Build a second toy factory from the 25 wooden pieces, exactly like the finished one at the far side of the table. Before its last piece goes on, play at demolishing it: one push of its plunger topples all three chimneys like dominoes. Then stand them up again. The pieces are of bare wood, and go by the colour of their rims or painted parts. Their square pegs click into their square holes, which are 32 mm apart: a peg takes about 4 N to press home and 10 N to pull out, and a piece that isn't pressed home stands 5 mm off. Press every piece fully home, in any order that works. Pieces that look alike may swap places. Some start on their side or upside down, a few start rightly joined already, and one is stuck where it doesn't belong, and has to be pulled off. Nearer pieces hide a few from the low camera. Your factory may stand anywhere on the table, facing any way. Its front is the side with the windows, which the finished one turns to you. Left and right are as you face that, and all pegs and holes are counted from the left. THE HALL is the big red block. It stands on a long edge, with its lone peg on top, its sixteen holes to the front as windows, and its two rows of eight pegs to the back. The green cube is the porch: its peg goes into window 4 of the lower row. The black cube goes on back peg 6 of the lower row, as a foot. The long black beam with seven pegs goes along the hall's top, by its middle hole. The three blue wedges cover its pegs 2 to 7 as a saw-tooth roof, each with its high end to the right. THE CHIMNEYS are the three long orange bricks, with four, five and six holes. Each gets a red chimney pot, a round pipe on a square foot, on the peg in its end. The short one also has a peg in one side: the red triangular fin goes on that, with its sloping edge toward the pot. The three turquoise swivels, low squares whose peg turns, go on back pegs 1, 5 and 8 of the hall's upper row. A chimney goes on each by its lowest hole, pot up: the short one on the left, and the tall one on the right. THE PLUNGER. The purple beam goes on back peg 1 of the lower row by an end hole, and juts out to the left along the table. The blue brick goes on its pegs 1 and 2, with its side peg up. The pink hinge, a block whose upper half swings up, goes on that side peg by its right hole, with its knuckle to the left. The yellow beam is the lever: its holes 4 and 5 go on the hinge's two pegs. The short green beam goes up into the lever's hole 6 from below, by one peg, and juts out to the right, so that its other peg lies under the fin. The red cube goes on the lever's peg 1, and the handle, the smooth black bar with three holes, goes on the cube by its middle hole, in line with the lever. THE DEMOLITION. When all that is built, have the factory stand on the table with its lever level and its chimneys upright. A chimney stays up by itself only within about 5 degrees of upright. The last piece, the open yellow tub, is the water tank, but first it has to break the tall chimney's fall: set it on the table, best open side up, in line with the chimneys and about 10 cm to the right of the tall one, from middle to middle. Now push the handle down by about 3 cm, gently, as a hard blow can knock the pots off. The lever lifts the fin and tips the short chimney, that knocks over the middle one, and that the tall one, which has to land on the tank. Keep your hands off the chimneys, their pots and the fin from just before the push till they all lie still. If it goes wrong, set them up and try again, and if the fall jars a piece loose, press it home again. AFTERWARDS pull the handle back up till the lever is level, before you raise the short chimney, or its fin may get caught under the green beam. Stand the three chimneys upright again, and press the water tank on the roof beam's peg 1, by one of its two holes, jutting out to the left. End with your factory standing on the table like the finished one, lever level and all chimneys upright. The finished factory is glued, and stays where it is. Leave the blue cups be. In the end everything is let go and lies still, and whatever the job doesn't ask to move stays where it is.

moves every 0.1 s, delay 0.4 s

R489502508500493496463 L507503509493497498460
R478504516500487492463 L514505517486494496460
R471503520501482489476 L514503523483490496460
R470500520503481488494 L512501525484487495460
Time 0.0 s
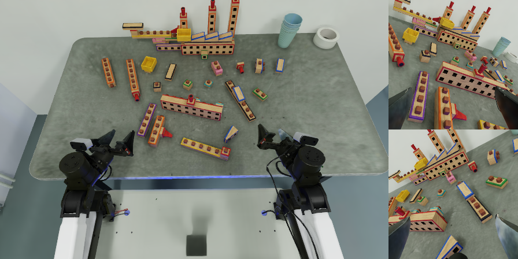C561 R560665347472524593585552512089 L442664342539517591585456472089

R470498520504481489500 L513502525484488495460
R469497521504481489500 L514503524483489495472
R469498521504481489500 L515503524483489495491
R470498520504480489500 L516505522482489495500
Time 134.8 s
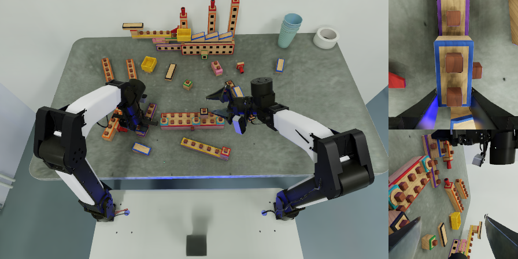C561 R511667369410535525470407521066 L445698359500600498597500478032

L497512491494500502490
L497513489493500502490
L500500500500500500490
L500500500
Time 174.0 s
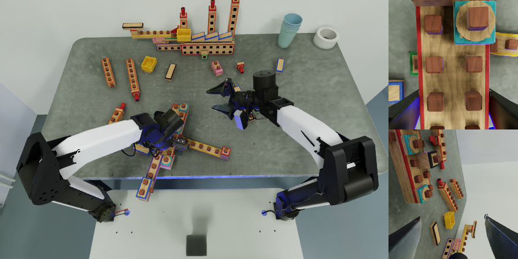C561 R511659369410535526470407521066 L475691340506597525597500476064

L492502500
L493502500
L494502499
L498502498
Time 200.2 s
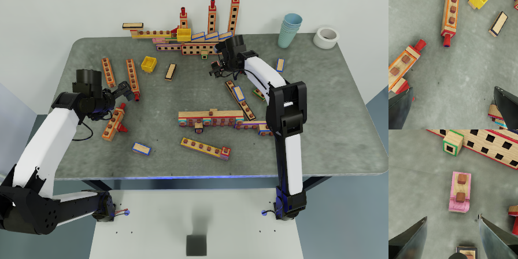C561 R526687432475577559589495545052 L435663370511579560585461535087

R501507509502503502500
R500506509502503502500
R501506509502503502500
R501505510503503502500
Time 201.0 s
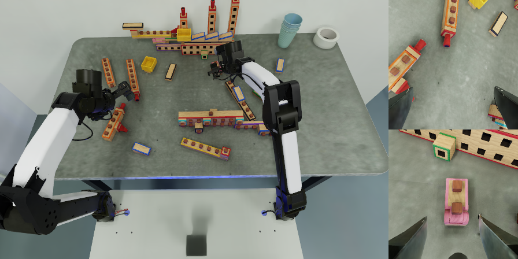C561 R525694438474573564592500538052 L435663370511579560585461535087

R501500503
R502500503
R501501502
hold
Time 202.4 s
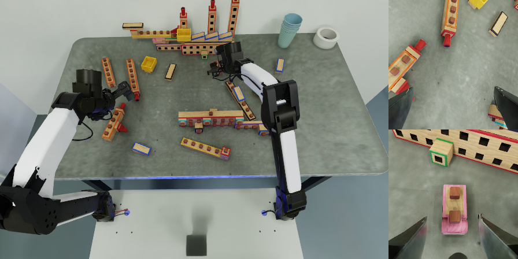C561 R524696442473570566593500537052 L435663370511579560585461535087

R496506506
R497506505
R497504505
R497503505
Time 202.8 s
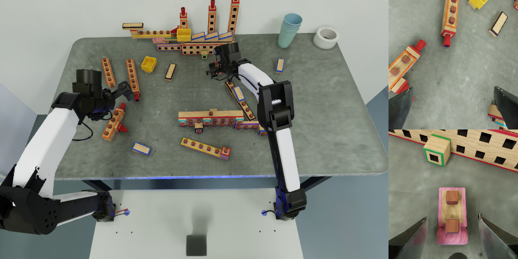C561 R524700445475571566593500536052 L435663370511579560585461535087

R497504505
R497502504
R498500502
R498499500
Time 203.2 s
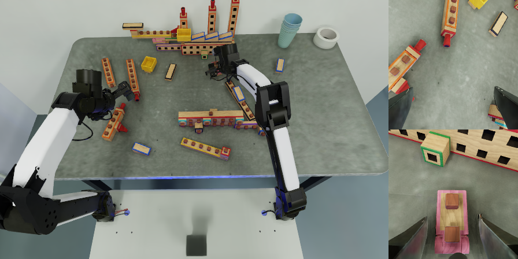C561 R523703447475571566593500536052 L435663370511579560585461535087

R498498500500500500460
R498498500500500500460
R498499500500500500462
R499500500500500500470
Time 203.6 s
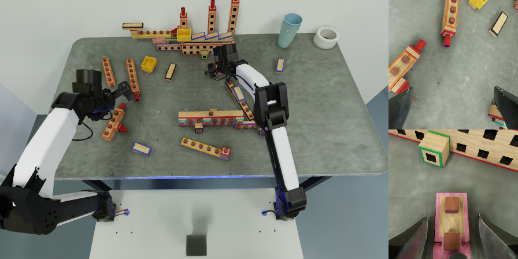C561 R523704448475571566593500536052 L435663370511579560585461535087

R499499500500500500470
R499499500500500500470
hold
hold
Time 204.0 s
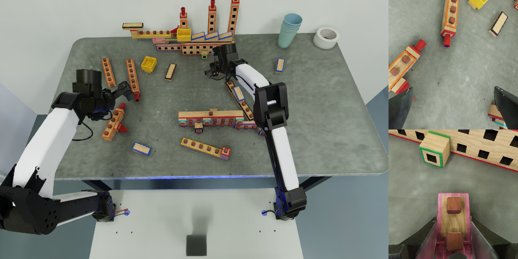C561 R523704448475571566593500536032 L435663370511579560585461535087

hold
hold
R503484494500497500490
R507468488500495500490
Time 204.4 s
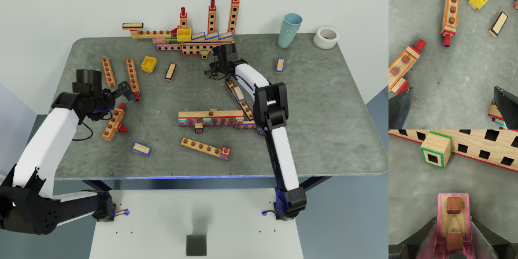C561 R522704448475571565593500536032 L435663370511579560585461535087

R515460475501489500490
R520460465502484500490
R521473463501483500490
R518481466501483500490
R515484467501483500490
R515486466501483500490
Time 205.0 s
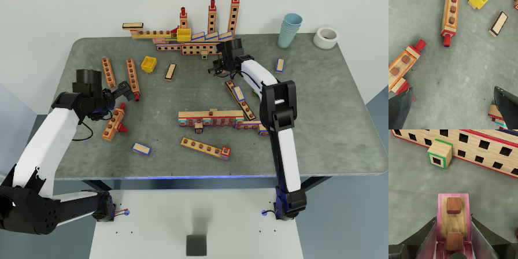C561 R526694442471572563591500542032 L435663370511579560585461535087

R516487465501483500490
R515490465501483500490
R515492464501483500490
R515493463501482500490
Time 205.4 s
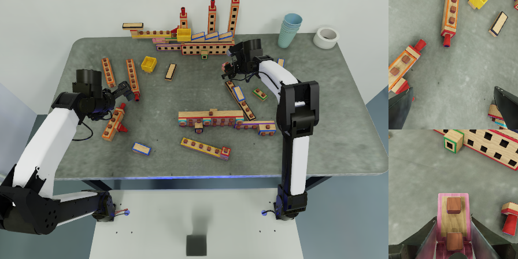C561 R534687429459572556581500558032 L435663370511579560585461535087

R515493464501483501490
R515494463500483501490
R515493461500483501490
R514494462500483501490
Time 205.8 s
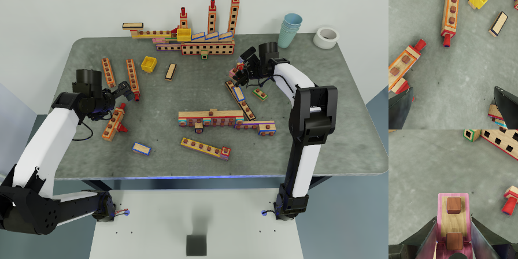C561 R542684417450572548569500572032 L435663370511579560585461535087

R514494462501483501490
R514495460501482501490
R514494461500483502490
R513496460500483502490
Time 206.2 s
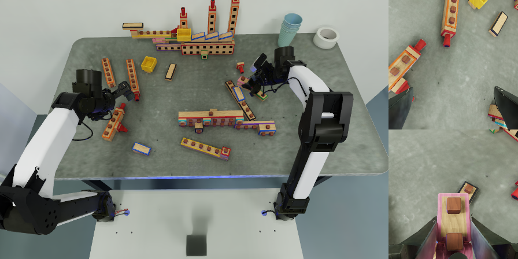C561 R549682405442572538555500584032 L435663370511579560585461535087

R513497459500483502490
R513497461500483502490
R513500460500483503490
R513502460500483503490
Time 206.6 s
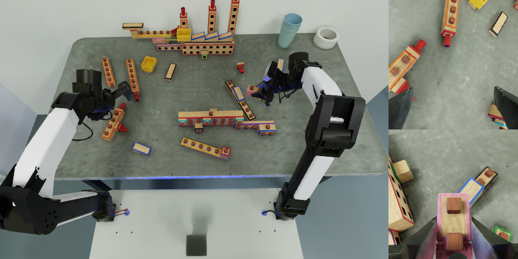C561 R556681393437573526538500592032 L435663370511579560585461535087

R513503462500484503490
R511506463499486503490
R509507468499488503490
R507506473499490502490
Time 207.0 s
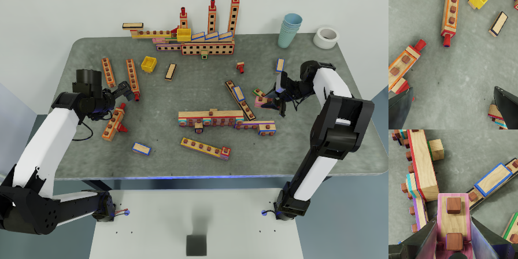C561 R564682380433573514520499598032 L435663370511579560585461535087

R505504478499492502490
R504502481499493502490
R502503487499496502490
R500503491498498502490
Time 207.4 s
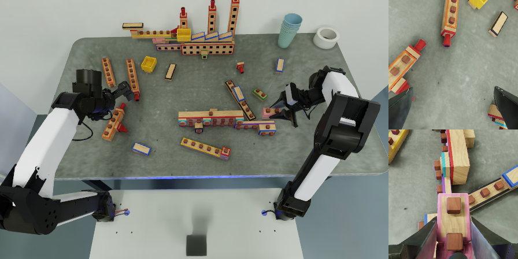C561 R569685370431572504504499600032 L435663370511579560585461535087

R499503494
R499503494
R500503494
R500504495
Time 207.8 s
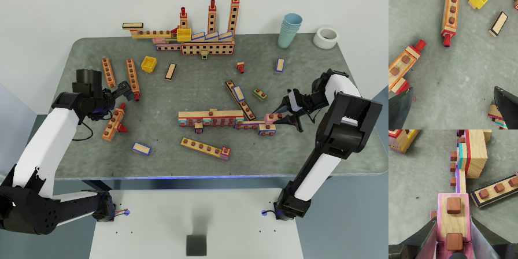C561 R572687366431572499498499600032 L435663370511579560585461535087

R500504495
R499504495
R499501495
R498499495
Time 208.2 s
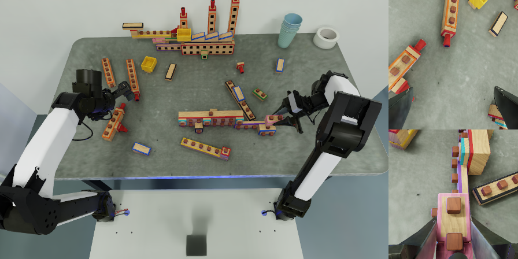C561 R573689366431572498497499600032 L435663370511579560585461535087

R497498495
R497497495
R497497494
R497497494
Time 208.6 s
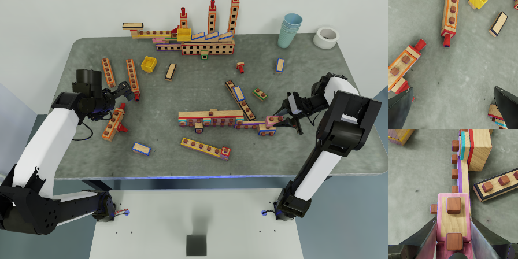C561 R573691366431572498497499600032 L435663370511579560585461535087

R497497496
R498497498
R498498499
R499498500
hold
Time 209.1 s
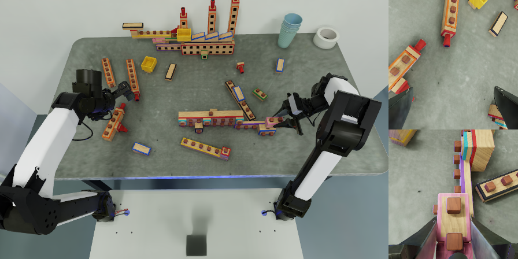C561 R573691365431572497497500600032 L435663370511579560585461535087

hold
hold
hold
R500503501501500501490
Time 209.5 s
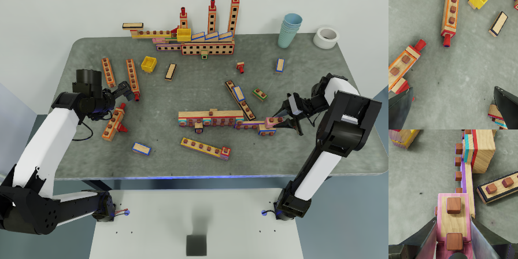C561 R573690364430571497497501600032 L435663370511579560585461535087

R501506501
R502507501
R501506500
R500504500
R500503500
R500503500
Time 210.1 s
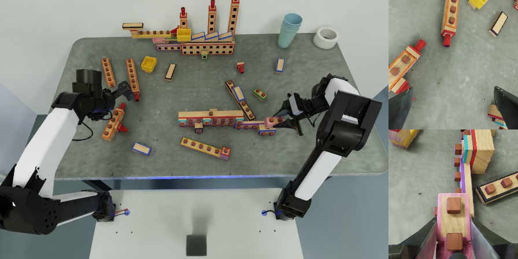C561 R573691365429571498497500600032 L435663370511579560585461535087

R500504500
R500505500
R500505500
R500504500
R499504500
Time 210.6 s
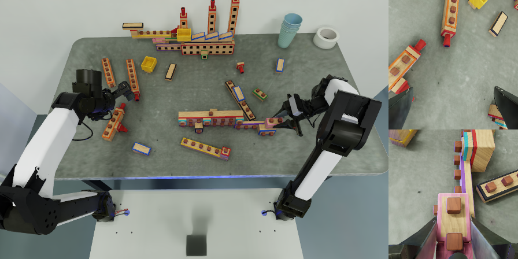C561 R573692365429571498497500600032 L435663370511579560585461535087

R499504500
R500504500
R500503501
R500503500
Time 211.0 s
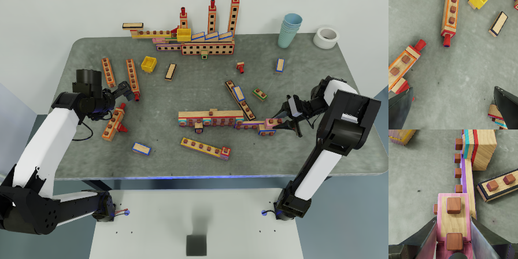C561 R573693364429570498497500600032 L435663370511579560585461535087

R501504500501500498490
R502506500
R503508500500499496490
R503509500500499496490
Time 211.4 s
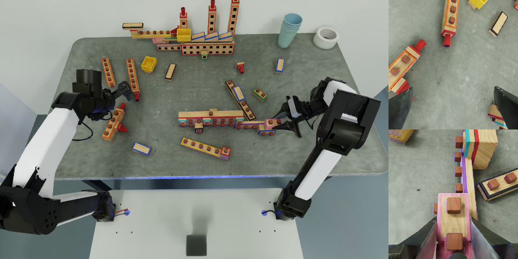C561 R573694364429570498497500600032 L435663370511579560585461535087

R503510499499499496490
R504512499499498495490
R506513499499498494490
R507515498498498493490
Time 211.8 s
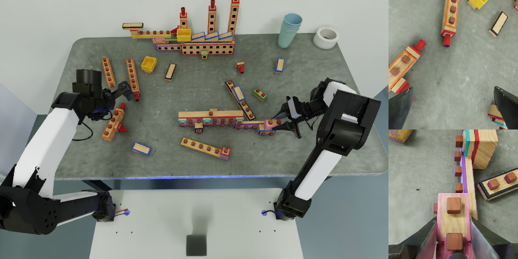C561 R573695364429570499498499600032 L435663370511579560585461535087

R507515497498497493490
R500500500500500500490
hold
R501502499
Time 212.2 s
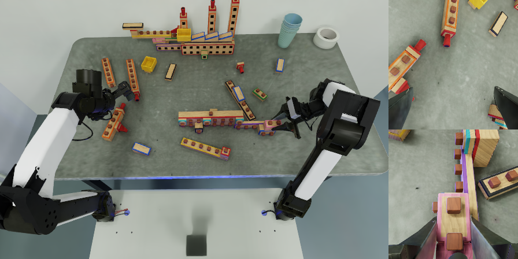C561 R573696364429571499498499600032 L435663370511579560585461535087

R502503500
R502503501500500499524 L507507512503503503465
R502503501500500499524 L513514523506506505465
R502502500500500499520 L513515525506506506478
R505491499 L512514527507506506500
R509480498 L513515530508506507500
R511472499 L516518532508507508500
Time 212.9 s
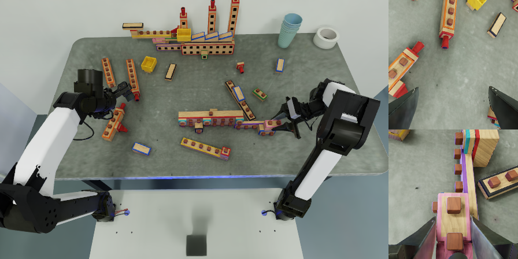C561 R573696365429571499498499600042 L437664373511578562587462532066

R506481498 L509510521506504506500
R504479497 L509510521506504505500
R505473497 L511514525507505506500
R507465498 L515519531508507508500
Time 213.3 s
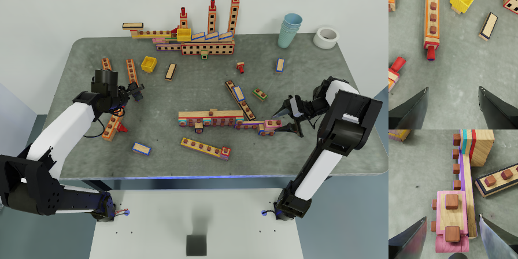C561 R575692365430571500498499600054 L443671383512574566591466522053

R504476497 L510512521506505506500
R502489497 L510511522506505506500
R501497497 L512513527507506506500
R501499498 L516518531508507507500
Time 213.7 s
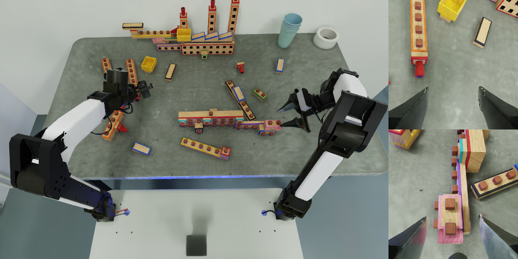C561 R577683365430571500498498600054 L447676391512570571595471513053

L511510521506505505500
L511509522507505506500
L514513527508506507500
L516519531508507508500
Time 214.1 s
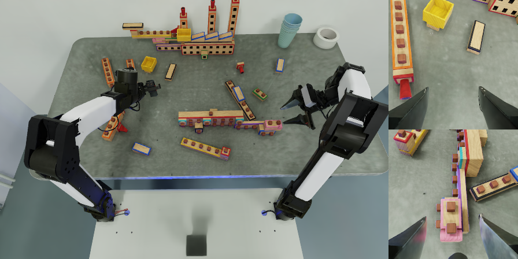C561 R578679365429571500498499600054 L451682400513566574597477504053

L510512521506505505500
L511510522506505505500
L514513526507506505500
L514518526506506506500
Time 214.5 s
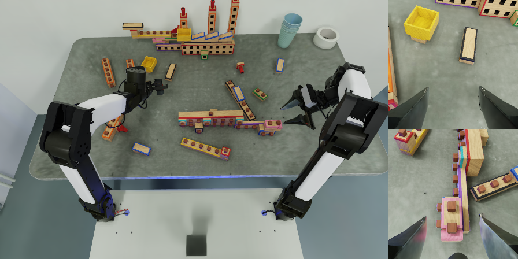C561 R578679365430571499498499600054 L456687410514560578599484494053

L511515519504505505500
L509510516504504504500
L508510515503503503500
L507511513502502502500
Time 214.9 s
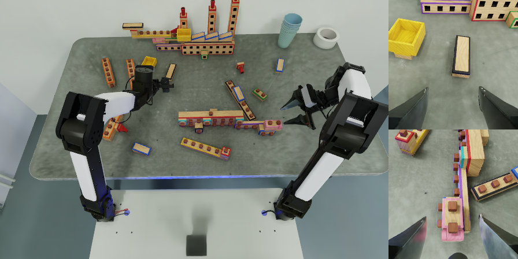C561 R578679364430571499498500600054 L461691419516555582599491487053

L505510510501502502500
L504509508501502502500
L504509506
L504509506501502501500
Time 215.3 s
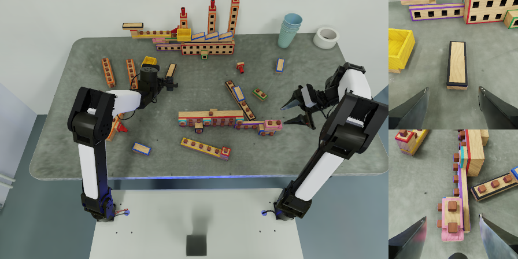C561 R578679364430571499498499600054 L464694424518552584598496482053

L504508506
L504508506501502502500
L503507504
L502507502
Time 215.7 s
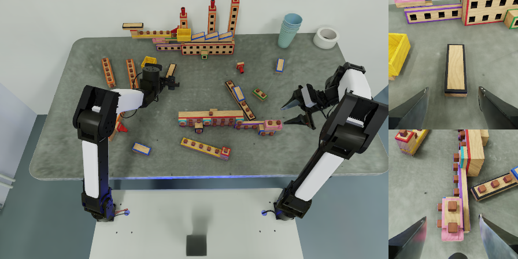C561 R578679364430571499498499600054 L466697428518551584598498480053

L501506500
L501505500
L500506499
L500506499
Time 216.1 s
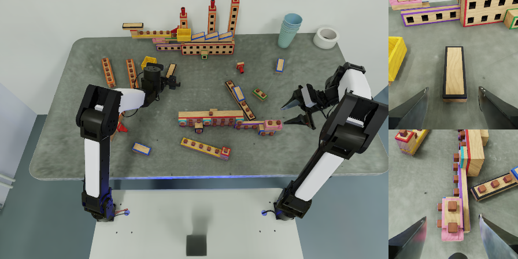C561 R578679364430571499498499600054 L466698430519550585598500479053

L500505499
L500503499
L500502500
hold
hold
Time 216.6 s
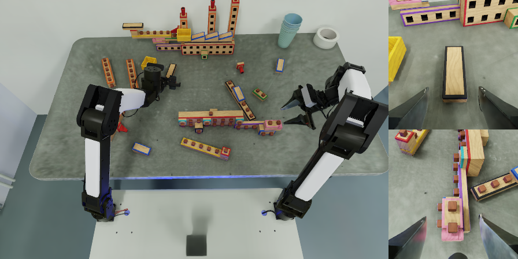C561 R578679364430571499498499600054 L466698430519550585598500479053

hold
hold
L503505508
L505509515
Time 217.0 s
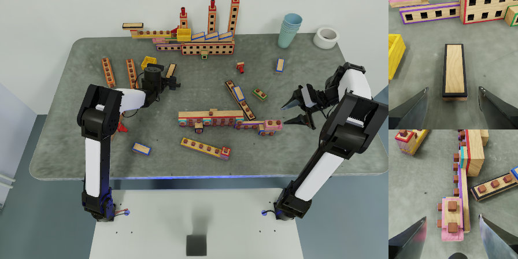C561 R578679364430571499498499600054 L466699430519550584598500479053

L505511515
L502507509
L502505507
L502505508
L502506508500500499500
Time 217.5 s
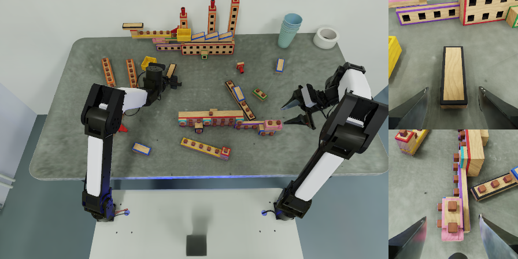C561 R578679364430571499498499600054 L468701434519550585598500478053

L502506507
L502505506
L502504507
L502504507
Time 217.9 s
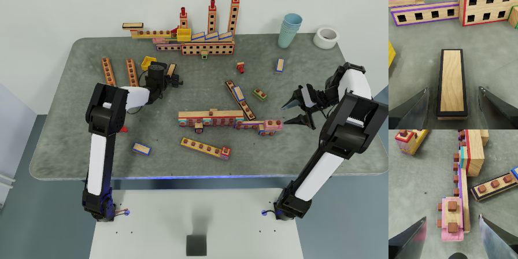C561 R578679364430571499498499600054 L469703437519550585598500478053

L501504505
L500502502
hold
L499501500499500500460
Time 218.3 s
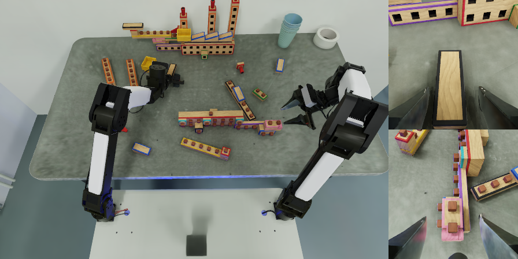C561 R578679364430571499498499600054 L470705440520549585597499478053

L499501500499500500460
L499501500500500500461
L499501500500500500470
L499501500500500500470
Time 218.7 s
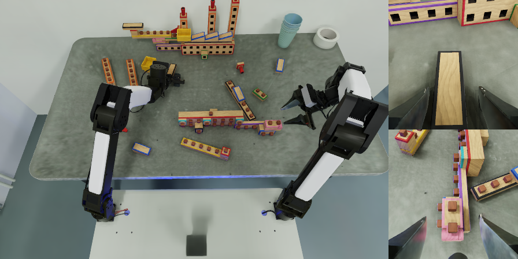C561 R578679364430571499498499600054 L470705440520549585597499478046

L499500500500500500470
hold
hold
hold
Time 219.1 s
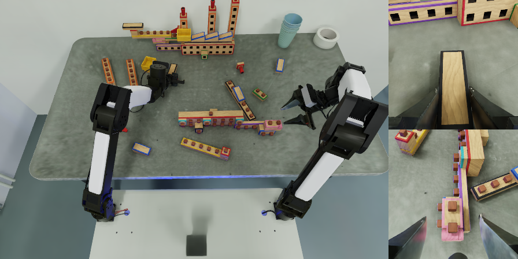C561 R578679364430571499498499600054 L470705440520550585597499478032

hold
L504484495500503500490
L507469490500506500490
L516461478500513500490
L524461470501518500490
L527473467501520501490
L527479467500519501490
L520484476501515500490
L519484476501515500490
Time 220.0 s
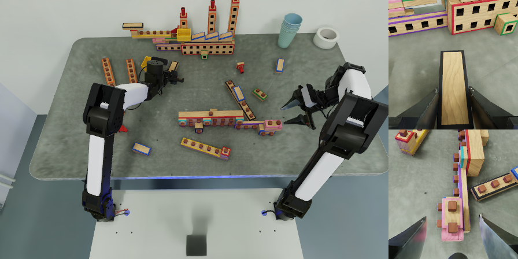C561 R578679364430571499498499600054 L472696435528550582595499469032

L522484472501517500490
L518485476501514500490
L520486475501515500490
L522489470501517500490
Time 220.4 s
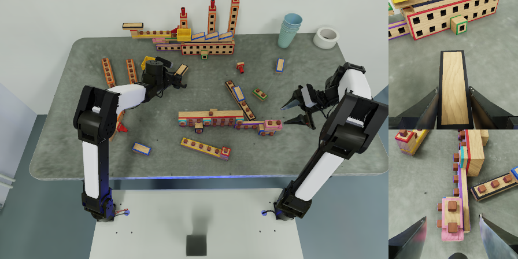C561 R578679364430571499498499600054 L481690424545551574586499449031

L518490476501514500490
L520490475501515500490
L522490470501517500490
L518491475501515499490
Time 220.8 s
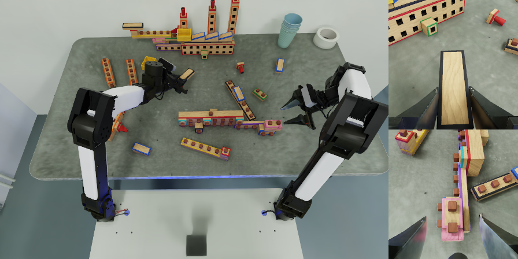C561 R578679364430571499498499600054 L487687416557551565575499434031

L519490474501515499490
L521490470501517500490
L517490475501514500490
L519491473501515500490
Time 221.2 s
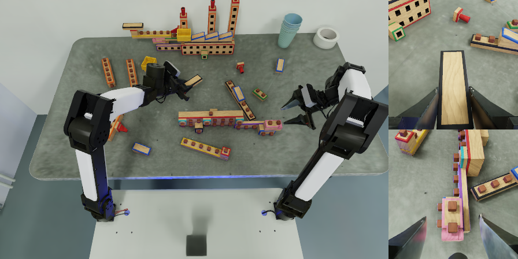C561 R578679364430571499498499600054 L494685406568551553562499421031

L521491469501517500490
L517490475501515499490
L518489474501516499490
L521489470501517499490
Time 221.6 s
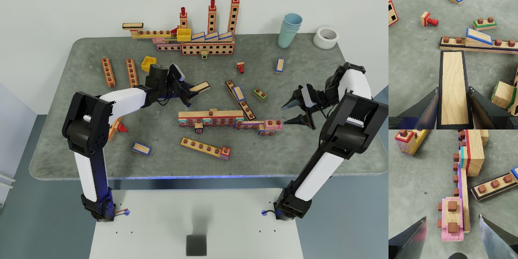C561 R578679364430571499498499600054 L500683398576551541549499413031

L517490474501514499490
L519491472501515499490
L520491469501518499490
L516492475501514499490
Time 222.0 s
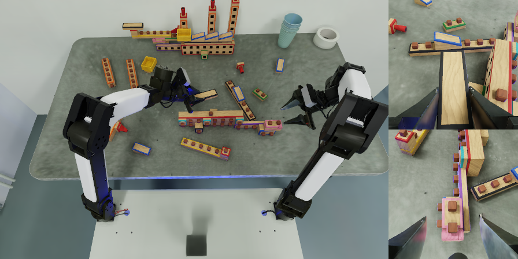C561 R578679364430571499498499600054 L507682388582551525530498405031

L517496472500515499490
L520500469500517500490
L516499474499515500490
L516501472499515500490
